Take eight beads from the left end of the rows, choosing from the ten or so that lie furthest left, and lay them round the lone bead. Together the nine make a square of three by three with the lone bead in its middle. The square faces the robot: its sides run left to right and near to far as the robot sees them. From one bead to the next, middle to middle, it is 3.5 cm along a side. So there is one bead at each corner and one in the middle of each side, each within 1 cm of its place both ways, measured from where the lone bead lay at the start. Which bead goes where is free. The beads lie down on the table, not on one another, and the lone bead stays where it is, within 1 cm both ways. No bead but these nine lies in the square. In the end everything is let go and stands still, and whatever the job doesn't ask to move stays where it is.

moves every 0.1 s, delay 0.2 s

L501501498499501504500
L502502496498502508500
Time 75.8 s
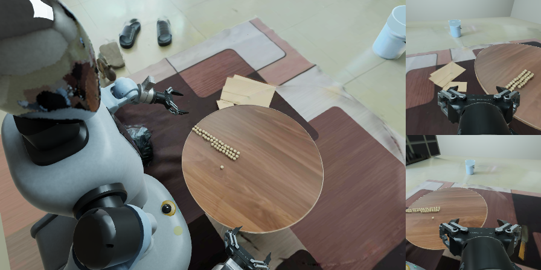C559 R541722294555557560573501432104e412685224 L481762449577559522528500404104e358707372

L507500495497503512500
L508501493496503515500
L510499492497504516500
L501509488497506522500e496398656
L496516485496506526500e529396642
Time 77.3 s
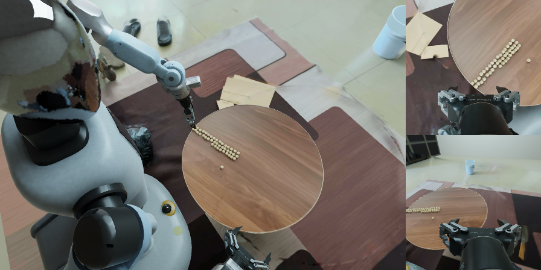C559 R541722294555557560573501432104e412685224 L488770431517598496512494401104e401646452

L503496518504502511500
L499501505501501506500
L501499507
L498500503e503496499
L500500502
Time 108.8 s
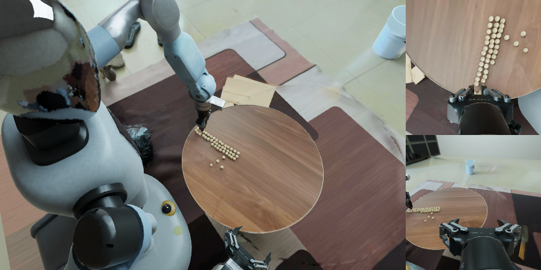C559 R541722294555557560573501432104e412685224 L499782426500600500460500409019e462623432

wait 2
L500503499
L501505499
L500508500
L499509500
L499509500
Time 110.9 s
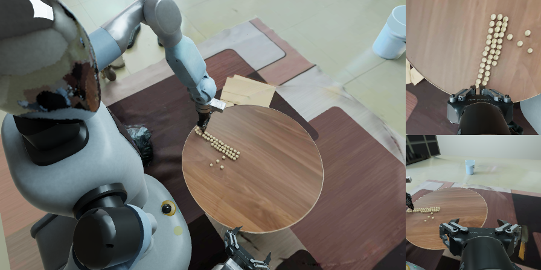C559 R541722294555557560573501432104e412685224 L499785425500600500460500409010e464626431

L511479487
L517486476
L520494473
L520498470
L519499471
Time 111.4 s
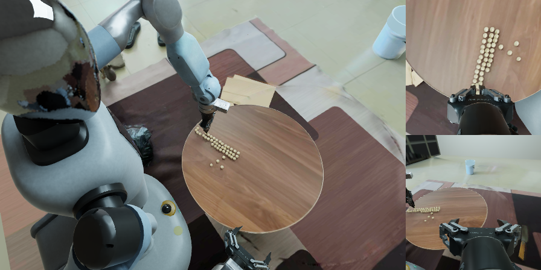C559 R541722294555557560573501432104e412685224 L505778417500600500460500408010e466622428

L520499471
L520500471e509510491
L520500471e508512492
L520500470
L521499471
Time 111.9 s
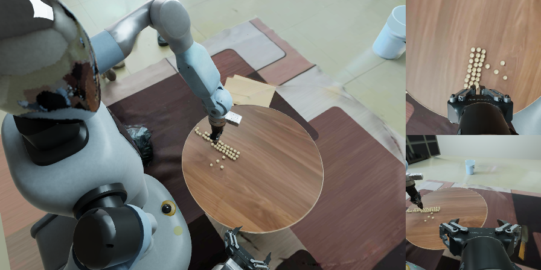C559 R541722294555557560573501432104e412685224 L515778402500600500460500408010e472625422

L520499473
L517500478
L514501481
L511503486e504511495
L509504488e503512497
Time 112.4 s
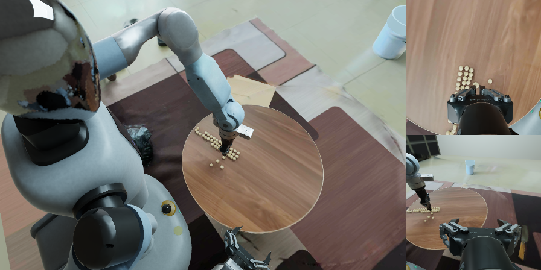C559 R541722294555557560573501432104e412685224 L524778389500600500460500408010e477629415

L506506491
L505507494
L502507497
L501507499
L500507500
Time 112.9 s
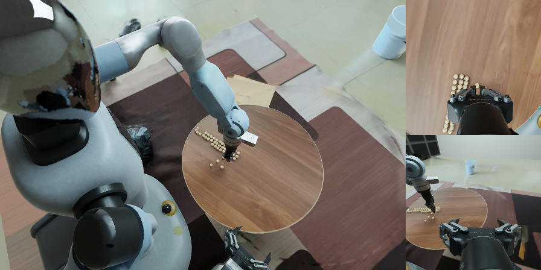C559 R541722294555557560573501432104e412685224 L527782385500600500460500408010e479634413

L500507501
L500507502
L500507502
L500504502
L500502502e498505503
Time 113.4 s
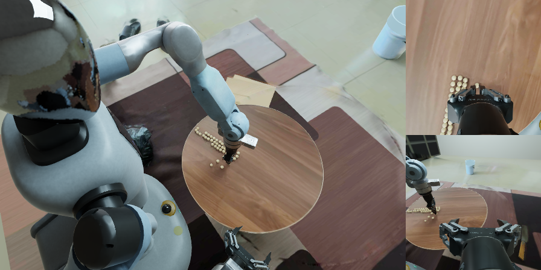C559 R541722294555557560573501432104e412685224 L527785384500600500460500408010e480637412

L500501502501501500514e498504504
L499500501500500500509
L500500501500500500506
hold
hold
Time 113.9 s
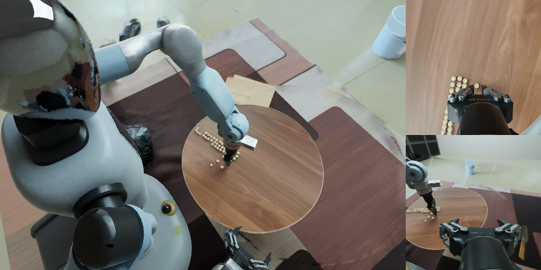C559 R541722294555557560573501432104e412685224 L527786384500600500460500409019e479638413

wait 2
L500493501
L500485501
L496481506
L491482511
L484489519
L480495524
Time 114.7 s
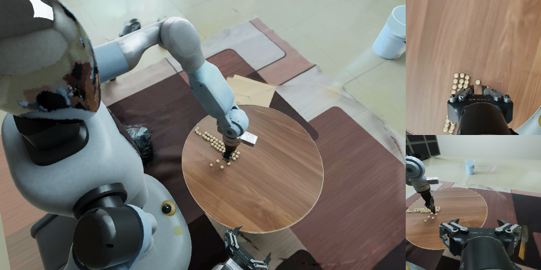C559 R541722294555557560573501432104e412685224 L525780387500600500459500409019e477633416

L477499525
L478499524
L478499525
L478499525
L478499525
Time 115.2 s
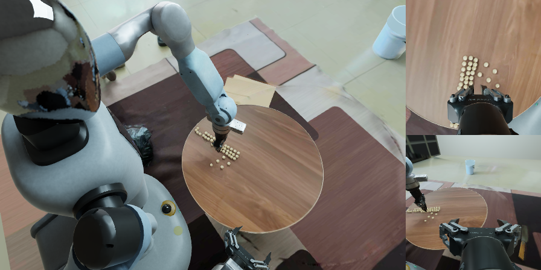C559 R541722294555557560573501432104e412685224 L515779400500600500459500409019e470628424

L478499525
L479499523e491488507
L481499521e494488504
L484499519
L486500517
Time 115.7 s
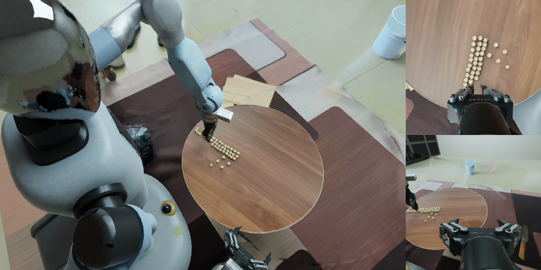C559 R541722294555557560573501432104e412685224 L504779412500600500459500409019e464624431

L489501512
L491501511
L494501509e501496498
L495502508e503496497
L496502506
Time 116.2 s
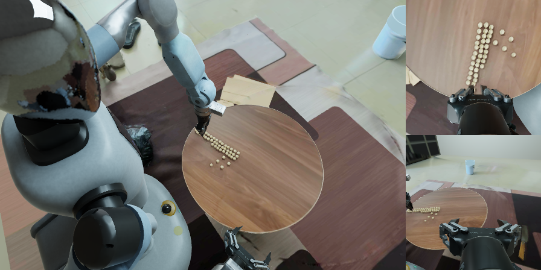C559 R541722294555557560573501432104e412685224 L498780419500600500459500409019e461623433

L496502506
L497502505
L496502505
L496503505
L496504505
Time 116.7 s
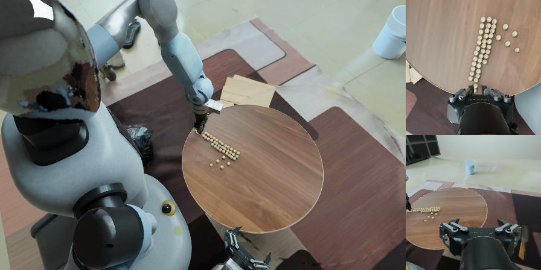C559 R541722294555557560573501432104e412685224 L496780421500600500459500409019e461622432

L497503502e503500498
L499501500e503499497
hold
hold
hold
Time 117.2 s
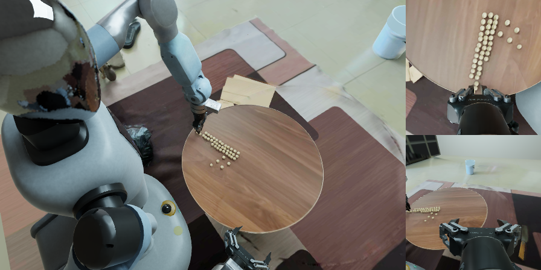C559 R541722294555557560573501432104e412685224 L495782423500600500459500409019e461623432

hold
L501502500
L501505500
L500508500
L499509499
L500509500
L500509500
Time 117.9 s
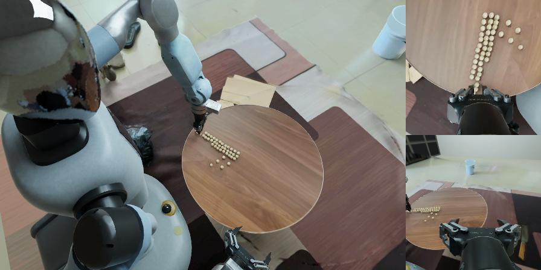C559 R541722294555557560573501432104e412685224 L495783422500600500459500409019e462624432

L500506500
L500503500
L501501500500500500487
L500501499500500500487
L500502499500500500492
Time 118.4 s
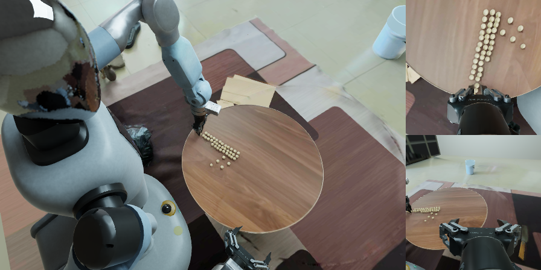C559 R541722294555557560573501432104e412685224 L495786423500600500460500409015e462626432

hold
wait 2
L500493499500500500504
L500486499
L504480492
L507480483
